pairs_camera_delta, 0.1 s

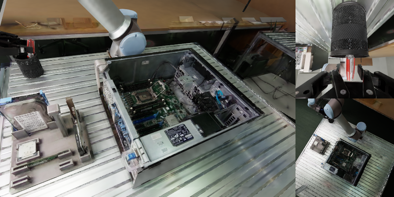R -482 -213 616, 79 -6 61, -47 -70 54, 48. Camera 515, 16 -66 -73

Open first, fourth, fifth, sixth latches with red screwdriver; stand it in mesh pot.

position x=-9 y=-1 z=-9 grip=-1
